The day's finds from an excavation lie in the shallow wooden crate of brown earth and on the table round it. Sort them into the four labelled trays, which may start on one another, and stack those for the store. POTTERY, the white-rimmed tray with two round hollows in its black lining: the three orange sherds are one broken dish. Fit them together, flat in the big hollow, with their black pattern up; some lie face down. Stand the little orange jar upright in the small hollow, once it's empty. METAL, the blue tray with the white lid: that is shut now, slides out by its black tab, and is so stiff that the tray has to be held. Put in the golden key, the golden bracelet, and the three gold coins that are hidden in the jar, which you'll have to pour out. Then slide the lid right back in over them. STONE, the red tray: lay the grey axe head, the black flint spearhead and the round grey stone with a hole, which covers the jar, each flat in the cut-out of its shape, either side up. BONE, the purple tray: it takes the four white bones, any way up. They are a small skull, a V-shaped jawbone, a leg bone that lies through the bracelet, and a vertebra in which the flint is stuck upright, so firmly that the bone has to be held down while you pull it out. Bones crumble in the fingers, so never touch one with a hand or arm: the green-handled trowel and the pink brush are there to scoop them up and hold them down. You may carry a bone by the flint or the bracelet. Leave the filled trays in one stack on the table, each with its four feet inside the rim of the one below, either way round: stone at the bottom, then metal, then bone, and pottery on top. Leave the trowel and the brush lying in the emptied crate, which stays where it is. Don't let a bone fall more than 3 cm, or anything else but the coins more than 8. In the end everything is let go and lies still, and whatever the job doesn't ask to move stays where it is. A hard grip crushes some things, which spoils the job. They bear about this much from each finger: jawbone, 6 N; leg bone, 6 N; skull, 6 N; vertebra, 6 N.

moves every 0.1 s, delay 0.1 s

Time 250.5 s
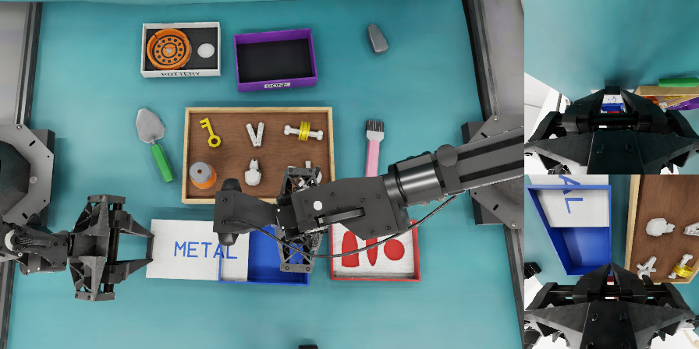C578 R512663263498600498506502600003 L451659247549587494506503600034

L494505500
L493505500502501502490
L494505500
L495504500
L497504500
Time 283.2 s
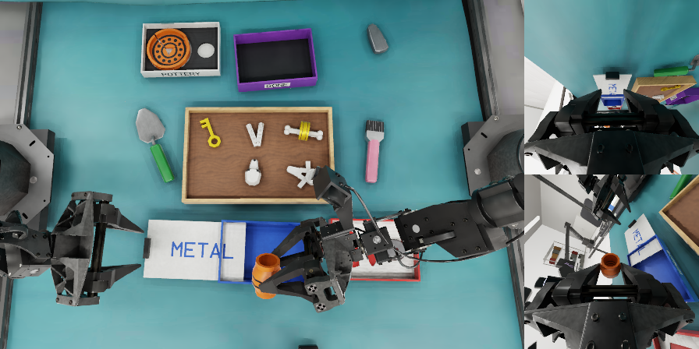C578 R496639241407524471505584554041 L449650246548588495507502600047

R506512492498499498490
R505513493498499498490
R504513494
R503513496
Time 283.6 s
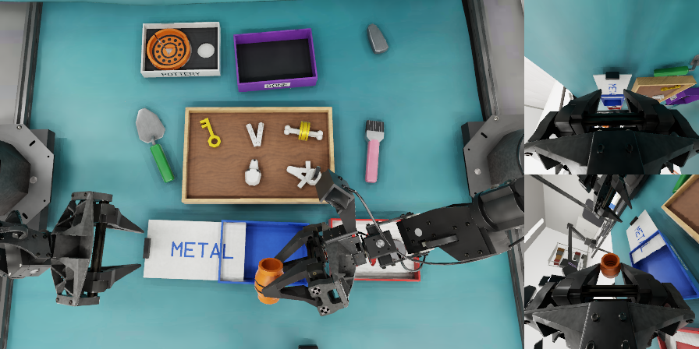C578 R497639239407522470504586551041 L449650246548588495507502600047

R502512498502499498490
R502513498502499498490
R503513498502499497490
R502509498
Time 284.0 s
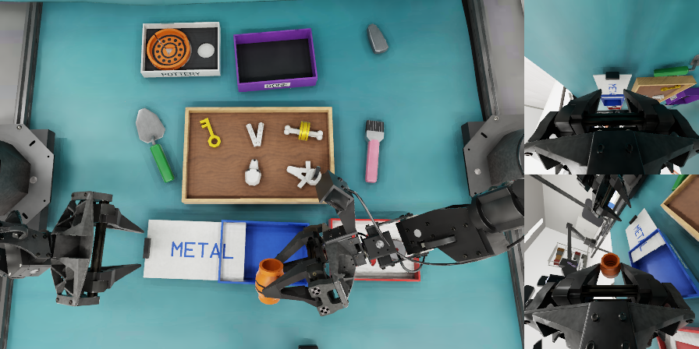C578 R497640239407523470505586551041 L449650246548588495507502600047

R501505498
R501504499
hold
hold
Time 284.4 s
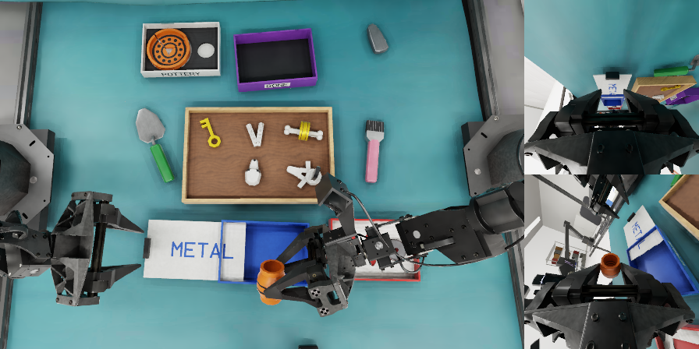C578 R498642239408525470506585552041 L449650246548588495507502600047

hold
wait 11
R500501500497500500490
R500499499494501499490
R499501500489503497490
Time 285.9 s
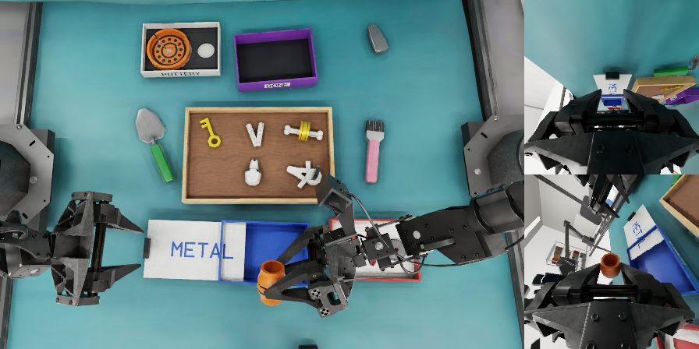C578 R498642238408525469507587550041 L449650246548588495507502600047

R499501499484504495490
R500502499481505494490
R499500498480506494490
R498500499480506494490
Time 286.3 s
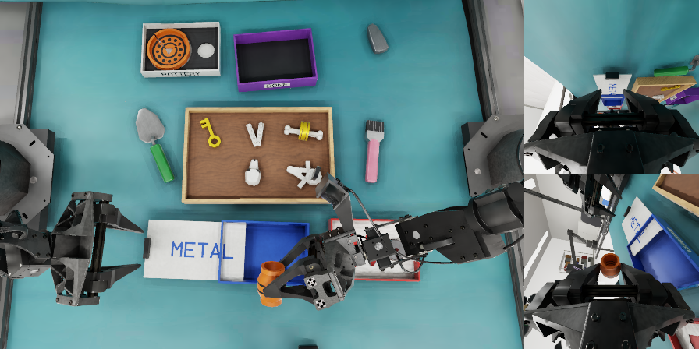C578 R498643238408525470515593532041 L449650246548588495507502600047

R498499498480506494490
R497498498479506494490
R497498498479505494490
R496497499479505494490
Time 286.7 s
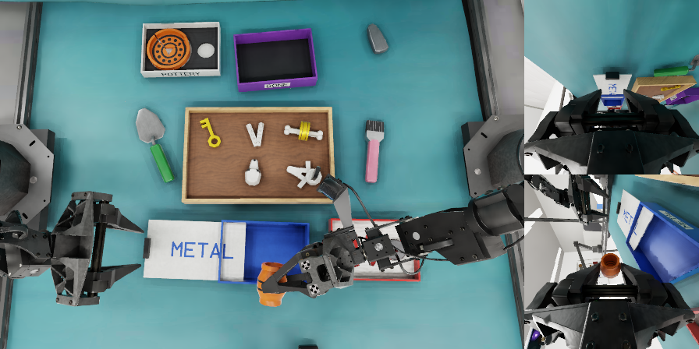C578 R498643238408525471525597506041 L449650246548588495507502600047

R495496500480506494490
R495496501480506494490
R495494502479507494490
R495495502479507494490
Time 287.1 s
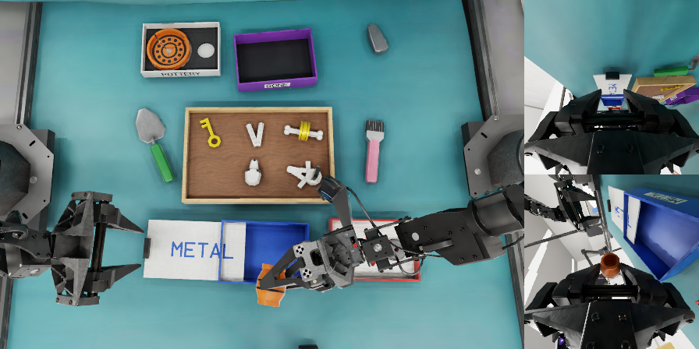C578 R498643237408527471533592480041 L449650246548588495507502600047

R494494502479506495490
R494496502479506495490
R494497503480506495490
R493498505480507495490
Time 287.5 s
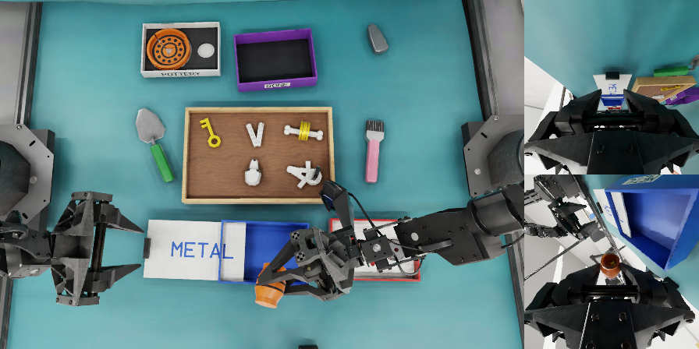C578 R498643237408527471538581455041 L449650246548588495507502600047

R493498506479507495490
R494497506479507495490
R494495506479507495490
R494492505480506494490
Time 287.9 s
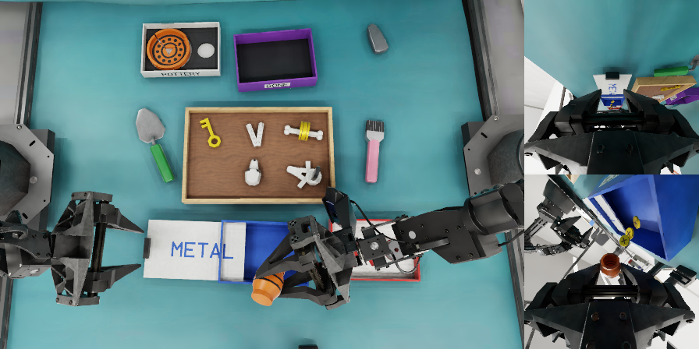C578 R497643237408528472539563433041 L449650246548588495507502600047

R493490506480506494490
R494487506482506496490
R493483506485505498490
R494485505490504500490
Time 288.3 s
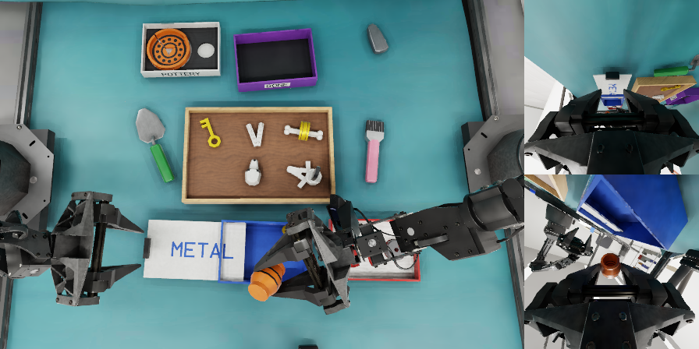C578 R497643238409530472539543419041 L449650246548588495507502600047

R494487504494503501490
R495489503497502502490
R495488503498501502490
R496489502497501502490
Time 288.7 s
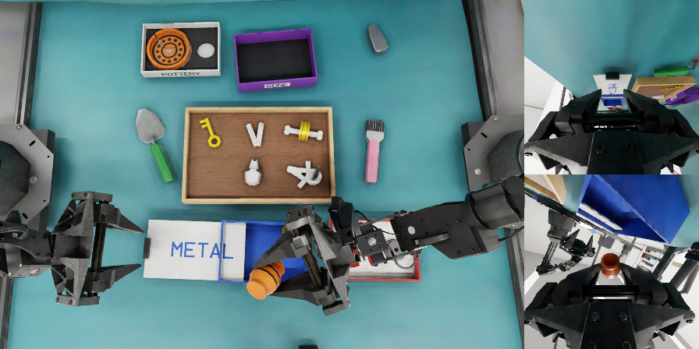C578 R497643238409530472538539416041 L449650246548588495507502600047

R495489503497501502490
R496492502
R497493501
R498497500
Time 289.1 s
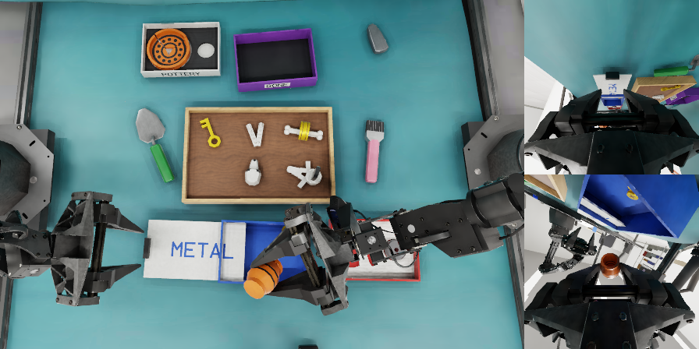C578 R495640239408528472537537415041 L449650246548588495507502600047

hold
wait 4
R501501499502499500490
R502502498504499501490
R502505497510497503490
